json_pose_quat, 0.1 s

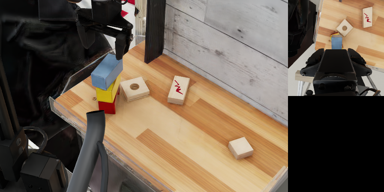R 255 114 131, -1 0 -100, 26 -97 0, 55. Camera -129 -317 598, 52 47 -72, 67 -74 0
{"arm": {"position": [0.255, 0.114, 0.131], "rotation": [0.002, -0.991, -0.131, 0.003], "gripper": 0.055}}

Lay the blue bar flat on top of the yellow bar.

{"done": true}
